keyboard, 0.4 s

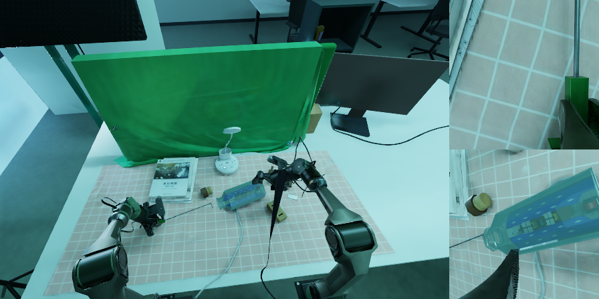R 164 750 450, -50 84 21, 86 51 0, 99. L -314 856 324, 22 97 12, 38 3 -93, 14. Camera 916, -1 75 66, 100 2 0

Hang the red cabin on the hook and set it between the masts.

L> a11 f30 s8 k1 x14
